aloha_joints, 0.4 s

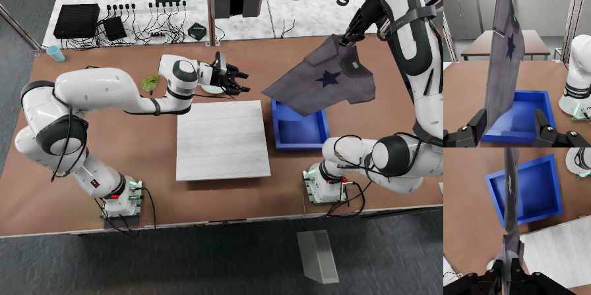R joints -11 -38 7 -109 17 79 108, 342 -455 586, 10 19 -98, -95 31 -4, 12. L joints -49 0 -12 -119 -97 153 111, 313 -118 415, -1 -93 -37, -100 1 0, 64. Camera -286 29 1193, 38 -2 -93, -7 -100 0
[-0.858, -0.002, -0.209, -2.074, -1.699, 2.667, 1.937, 0.72, -0.193, -0.668, 0.121, -1.909, 0.293, 1.380, 1.887, 0.14]

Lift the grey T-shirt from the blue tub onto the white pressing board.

[-0.858, -0.002, -0.209, -2.074, -1.699, 2.667, 1.937, 0.72, -0.093, -0.456, 0.084, -1.627, 0.232, 1.217, 1.561, 0.00]
